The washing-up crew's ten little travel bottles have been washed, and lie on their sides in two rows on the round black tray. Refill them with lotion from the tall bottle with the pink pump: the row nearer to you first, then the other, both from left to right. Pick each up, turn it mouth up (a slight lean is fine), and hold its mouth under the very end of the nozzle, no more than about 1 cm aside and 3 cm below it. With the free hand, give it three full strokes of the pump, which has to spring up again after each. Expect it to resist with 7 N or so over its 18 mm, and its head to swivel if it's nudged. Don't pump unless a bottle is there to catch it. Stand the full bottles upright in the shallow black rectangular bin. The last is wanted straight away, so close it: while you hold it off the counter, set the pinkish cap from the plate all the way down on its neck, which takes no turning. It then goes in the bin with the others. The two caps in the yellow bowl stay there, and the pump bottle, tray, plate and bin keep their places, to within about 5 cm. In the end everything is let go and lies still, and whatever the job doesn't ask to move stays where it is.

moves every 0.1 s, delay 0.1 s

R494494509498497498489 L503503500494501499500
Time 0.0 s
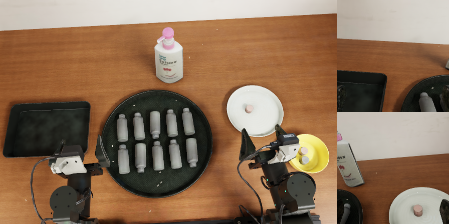C567 R555677307479507598597514520093 L437679301489510599599496511093

R489489518497494496489 L505506500489501498500
R478479533493487492473 L510506499480502497488
R468467543494481489478 L513495499477502497488
R458457552494476488468 L513492501474502496486
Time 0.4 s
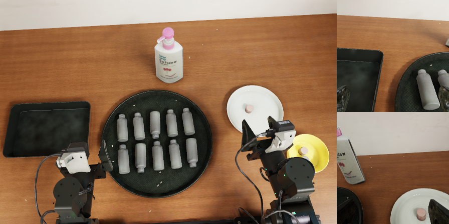C567 R551675315474516595596512524066 L440689300493533594600496509084

R453455554495474487478 L513495502472501496491
R447453554496471487471 L514497503471500496489
R445454552497470487481 L516497505471500496492
R443455551498469488479 L516497507471499496490
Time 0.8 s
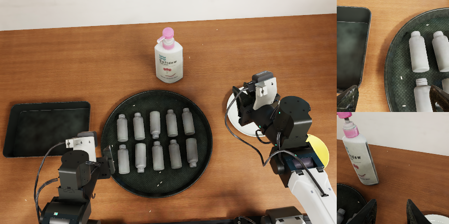C567 R538665335456534583589506545025 L445694297498570571600495508067

R441457550498469489487 L517498508471499495493
R443462544500471491491 L519499509471500495492
R446466539501472493500 L521501509470500495495
R453473530502476495495 L523501510471500495494
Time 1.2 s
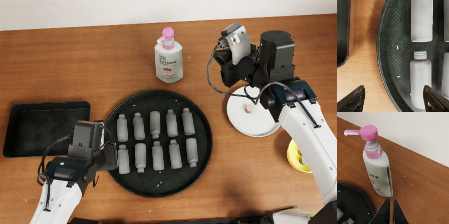C567 R522655352440548564574503567003 L449700295499594533599498511056

R458477525502479497500 L524503510471500495500
R467482516503483498500 L523503510473499496500
R473485511503486499500 L522504510475499496500
R482489504503490500500 L520503511480499497500
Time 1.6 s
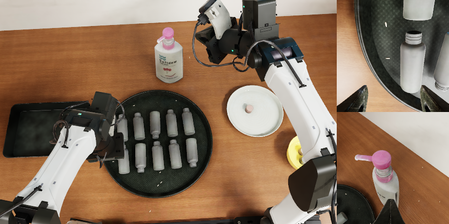C567 R511651361432553551561502579000 L454703294501600493599500512051

R486492501503493501500 L518502511484499497500
R490494498503495501500 L515500510490499497500
R491495498502496501500 L512499510494499498500
R491495498502496501500 L509497509498500498500
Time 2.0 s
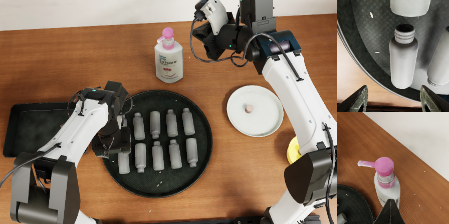C567 R510650362431553549558501581000 L457706294502596472599502513051

R491495498502496501500 L508496509
R492496499502497501500 L507496509
R495497500 L506496509
R498499501 L506496508
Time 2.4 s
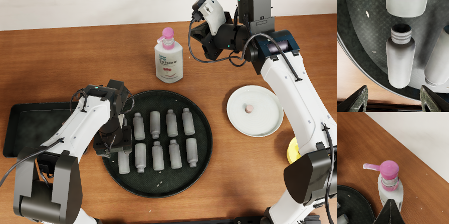C567 R508649361429552548556501583000 L458706295502595470599502513051

L505497506
L503498503
L501499502
hold
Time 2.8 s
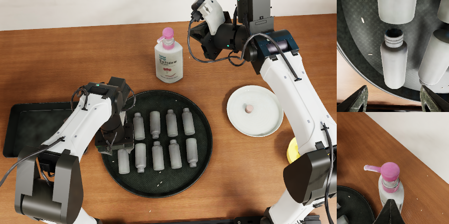C567 R507648361428551547555500583000 L459705297503596471599500513051

hold
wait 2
L500510503
L500520506500499500500
L499530507
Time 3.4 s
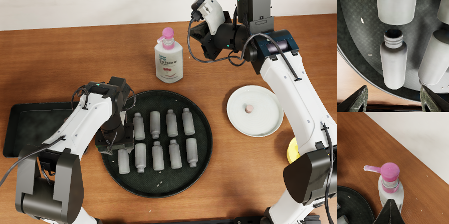C567 R507648361428551548555500583000 L460706297503596471599500513051

L499535505
L497533498497499501500
L497529493496499501500
L496518492
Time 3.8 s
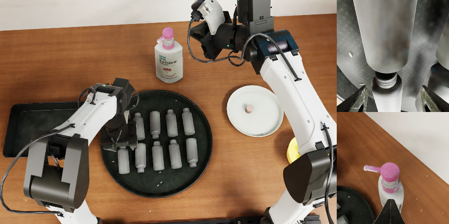C567 R507648361428551548555500583000 L461715301504596472599500513051

L496511492
L496507493
L497507493
L497507493
L496507493
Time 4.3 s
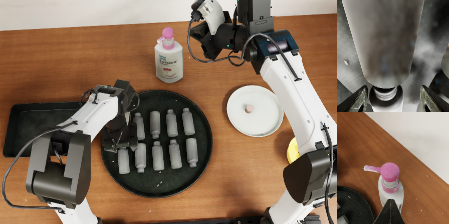C567 R507648361428551548555500583000 L461717301504596471599500513051

L497505494
L497503496
L498501499
hold
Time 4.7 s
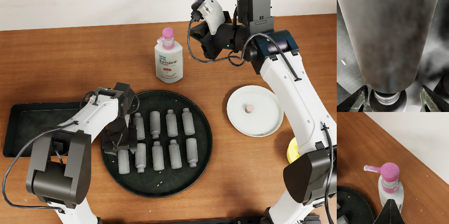C567 R507648361428551548555500583000 L460719299504595470599501513051

hold
hold
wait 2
L500500500500500500460
L500500500500500500460
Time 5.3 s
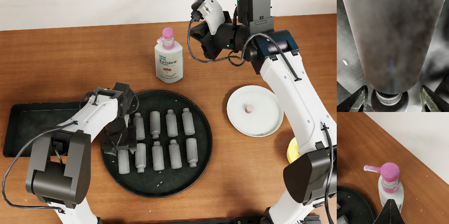C567 R507648361428551548555500583000 L460719299504595470599501514041

L500500500501500500470
L500500500501500500470
L500500500500500500470
hold
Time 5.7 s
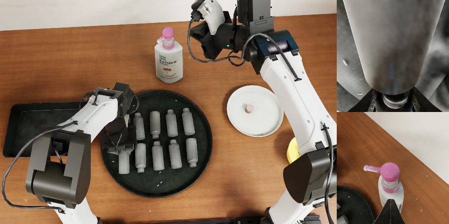C567 R507648361428551548555500583000 L460719299504595470599501514031

hold
L500487500
L500474500
L504456513509504497490
L509441532521507493490
L515439549532513489490
L518446551536517487490
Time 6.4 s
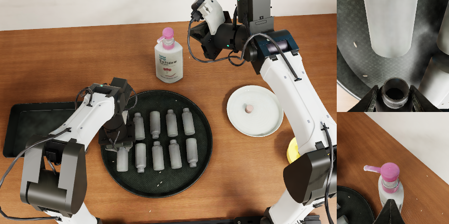C567 R507648361428551548555500583000 L460709302505597477599498511031

L520454551536520487490
L521456549536521487490
L520455547535522487490
L519456543535522488490
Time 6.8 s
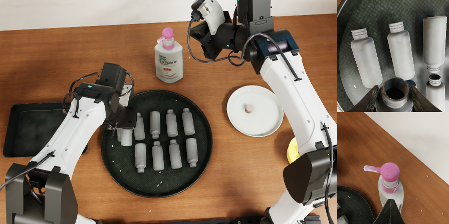C567 R507648361428551548555500583000 L465697320516597516598485491031

L519460538533522488490
L520461535533523489490
R492502506 L522462535533523489490
R483503511 L524461534533523489490
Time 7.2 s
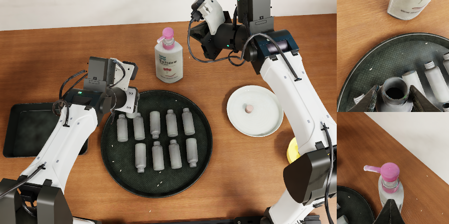C567 R507648362428551548555500583000 L470686338533581549593482467030

R472505518 L528465534529521491490
R465506521 L531471533525519493490
R469508519 L531485529517516496490
R476511516 L531490526513513498490
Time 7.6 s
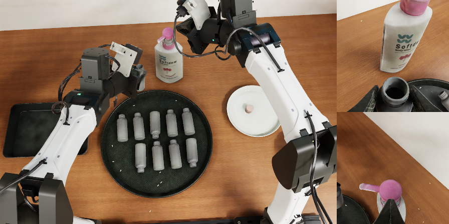C567 R498651367428551547554500584000 L476677351549557566584488447030

R486510511 L527485522511510499490
R491508508 L526478519511508500490
R495504505 L519479512508506500490
R496500502 L514481508507505500490
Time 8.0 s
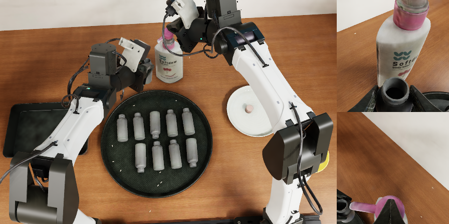C567 R493655371428551547555500583000 L481678357553553566581491442030

R497499501 L511483506506504500490
R497499500 L511483506505504500490
R497499500 L511484506505504500490
R497499500 L511484506505504500490
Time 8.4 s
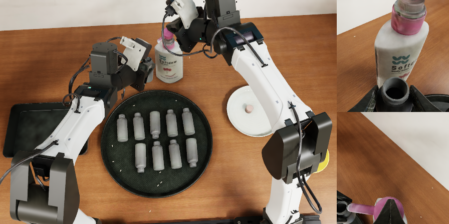C567 R493655371429551548555500583000 L482677358554552567580492441030

R498499500 L508488503504504500490
L505493501502503500490
L503497500
L502499500
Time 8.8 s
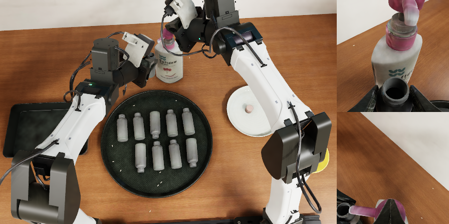C567 R492655371428551548555500583000 L484674359556549567579495438030

hold
hold
hold
hold
hold
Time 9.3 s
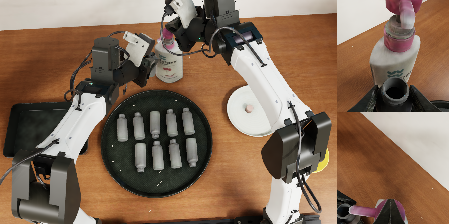C567 R492655371428551548556500583000 L484674359556549566578495438030

L506496505
L512492510
L514491512
L510493511
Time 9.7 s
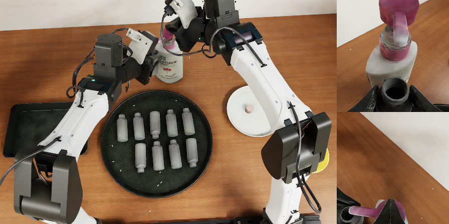C567 R492655371428551548556500583000 L487672361558549565577495436030

L503497507499497500490
L499500505499496500490
L497501503499496500490
L497501503499497500490
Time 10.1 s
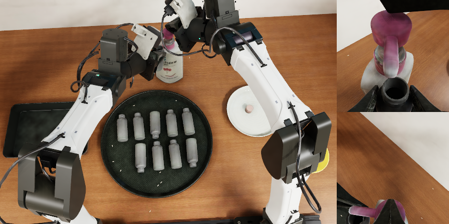C567 R492655371428551548556500583000 L490671363558549565577495436030

L497501502499497500490
L497501502499497500490
L497501502
L498501501
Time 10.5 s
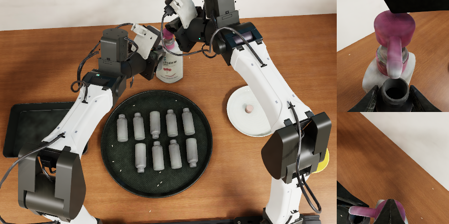C567 R492655371428551548556500583000 L489671363557549566578495437030

hold
hold
hold
hold
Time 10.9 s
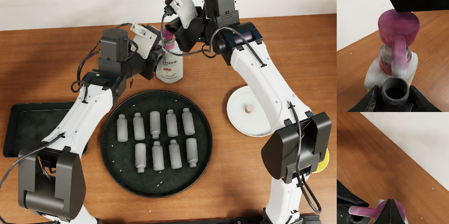C567 R492655371429551548556500583000 L489671363556549567578494438030

R503527499495501497500
R507553499491502495500
R510575496486503492500
R513593491481504490500
R515598488479504489500
R515594489480504489500
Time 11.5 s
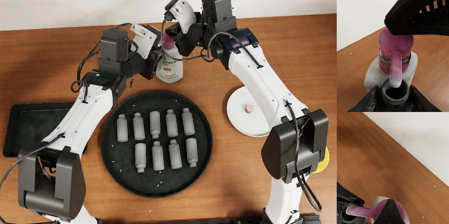C567 R492660372429551548556500583000 L489671363556549567578494438030

R515589488480504488500
R516589488479504488500
R510552491486502493500
R505516495493501497500
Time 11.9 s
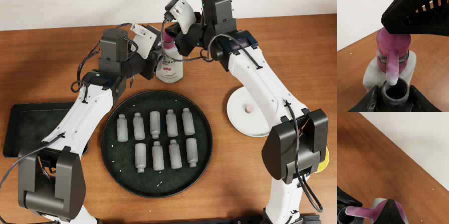C567 R492660372428549549556499583000 L489671363556549567578494438030

R503497495495500498500
R501479496499499500500
R501485498
R502502497
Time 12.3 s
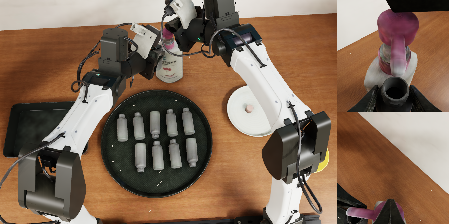C567 R492655371428550549556499583000 L489671363556549567578494438030

R504529498494501497500
R507552498490502494500
R510574496485503492500
R513594492481504490500
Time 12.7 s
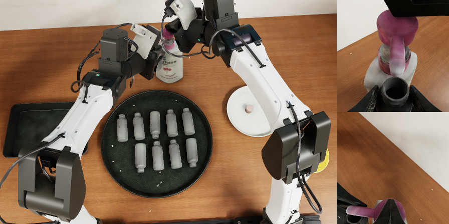C567 R492656372428550549556499583000 L489671363556549567578494438030

R514600489479504489500
R515597489479504488500
R515589489480504488500
R516589488479504488500
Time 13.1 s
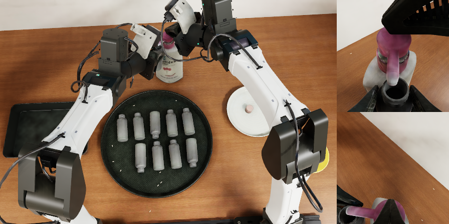C567 R492660372428549549555499583000 L489671363556549567578494438030

R510552492486503493500
R505516496493501497500
R503497496496500498500
R501478497499499500500
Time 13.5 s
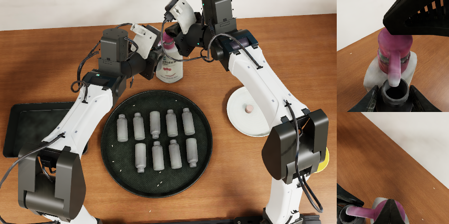C567 R492660371428550548555500583000 L489671363556549567578494438030

R501486498
R502502498
R504531498494501497500
R507554498490502494500
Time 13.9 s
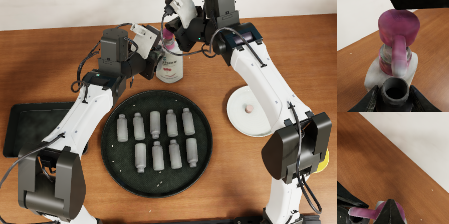C567 R492655371428550548555500583000 L489671363556549567578494438030

R510575495485503492500
R513593492481504489500
R515599489479504489500
R515595489480505489500
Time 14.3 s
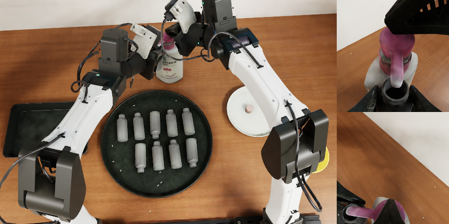C567 R492660372428551548555500583000 L489671363556549567578494438030

R516589489480505489500
R516588488479504488500
R516588488478504488500
R516588488478504488500
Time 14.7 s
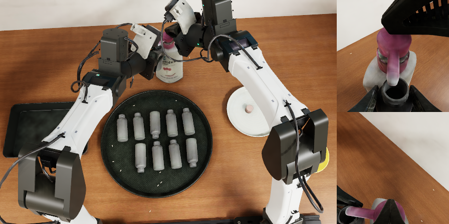C567 R492661372428549549555498583000 L489671363556549566578494438030

R516588488478505488500
R516588488478505488500
R516588488478505488500
R516588488478504488500
R516588488478504488500
R516588488478504488500
R511556492485503492500
R506524496491501496500
R504506495494501497500
R502485497498500500500
R502486498
R502493497498500499500
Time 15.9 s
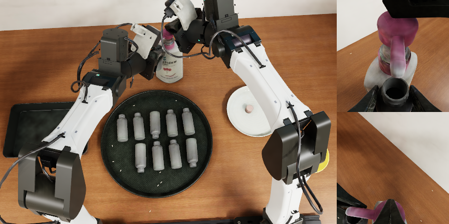C567 R492656371428550548555499583000 L489671363556549566578494438030

R501497499 L490501490
R501497500 L481500480
L461501471502493500490
L441492470506486500490
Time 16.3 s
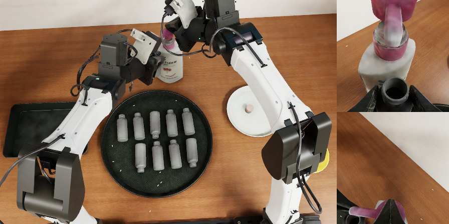C567 R492654371428550548555500583000 L487676359556552564578492438030

R502502499 L425489475509478501490
R502502499 L418495480508472501490
R501501499 L414503482507468502490
L412507482505467501490
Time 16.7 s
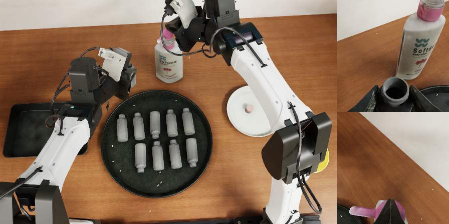C567 R492655371428551548555500583000 L465675350541547578589497455030

L411507481505466501490
L411505481506465501490
L411505480506465501490
L411506479506465500490
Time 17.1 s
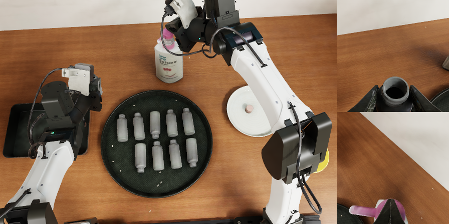C567 R492655371429551548556500583000 L435680344508542590600501490030

L411508477505465500490
L412508475505466500490
L413509475505466500490
L413513475505466500490
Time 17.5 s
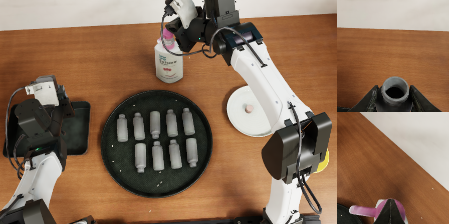C567 R493655371429551548556500583000 L410681339481536591598503520030

L416523474503466499490
L417527473502467498490
L435539478501473498490
L452547484501479498490
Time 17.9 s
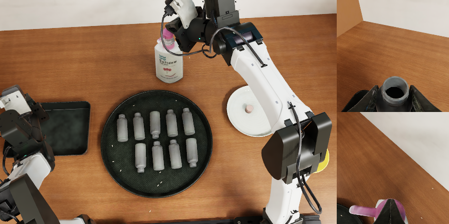C567 R493655371429551548556500583000 L384687333452531582587502550030

L473549491500487498490
L484548492499491497490
L490534495499494497490
L491524496499495498490
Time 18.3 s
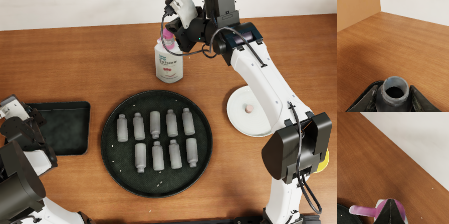C567 R493655371429551548556500583000 L376701333444530577581502558030

L492510496501495499490
L492504496501495499490
L493504495500495499490
L493504495500495499490
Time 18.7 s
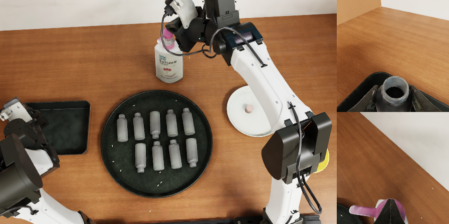C567 R493655371429551548556500583000 L376705333444530577581501559030

L493504495500495499490
L493504495500495499490
L493504496499496499490
L494504496499497499490
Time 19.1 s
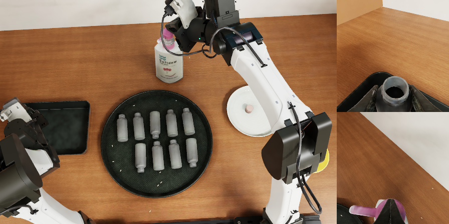C567 R493655371429551548556500583000 L376705333443530576580500560030

L495504496
L496504497
L497504497
L498503497
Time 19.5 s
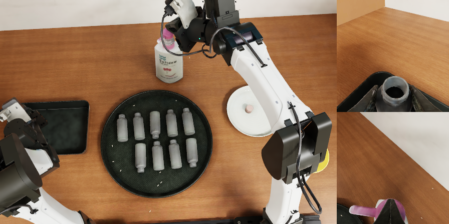C567 R493655371429551548556500583000 L375705332441530575579499561030

L499503498
L499503498
L500503498
L500502499
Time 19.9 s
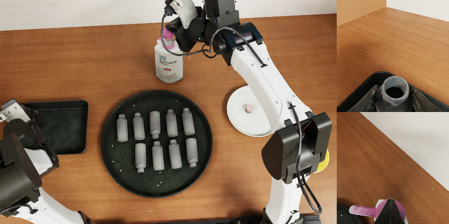C567 R493655371429551548556500583000 L374705332441530575579499562030

L501503499
L501502499
L501502499499500500525
L501502499499500500525
L501502499499500501520
L503492504502502502500
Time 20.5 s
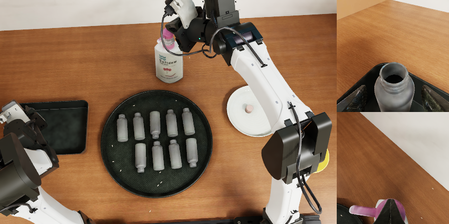C567 R493655371429551548556500583000 L374708331440534573577501563053

L504488505504502502500
L504488505504502501500
L504490504503502501500
L503492503503502501500
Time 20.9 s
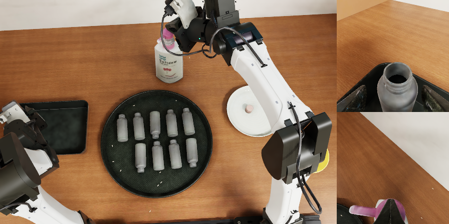C567 R493655371429551548556500583000 L373708331440533572577501564054

L506481497
L510471492
L524460484498504498500
L537456479495506495500
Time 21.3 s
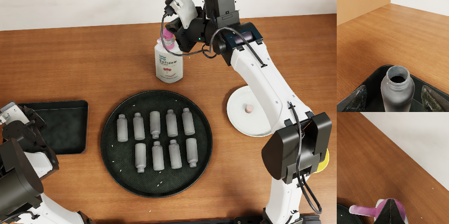C567 R493655371429551548556500583000 L375703328440534572577502563054

L559467479489511491500
L573479481484516487500
L580493481480518485500
L580495483480517485500
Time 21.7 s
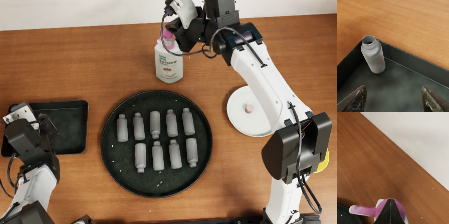C567 R493655371429551548556500583000 L397697318456558569585503552054

L577489489482516486500
L575486492483514487500
L574490491482512489496
L575495489480510490500
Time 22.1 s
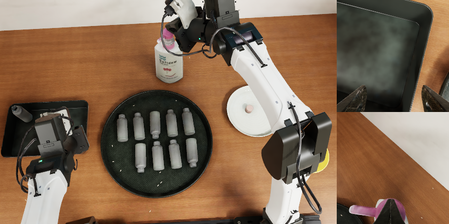C567 R493655371429551548556500583000 L426701309483583553595500531053

L573501488478508492500
L573507487476507494500
L567510487478505496500
L562510489480504498500
